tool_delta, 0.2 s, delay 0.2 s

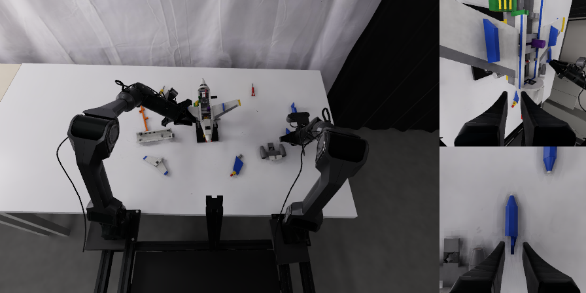R 328 880 534, -5 93 36, 99 1 12, 23. L -91 782 556, 74 68 2, 67 -74 6, 16. Camera 918, 2 87 49, 100 -2 0

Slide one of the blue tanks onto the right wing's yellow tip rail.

R504499499501501500501 L500500500500500500499
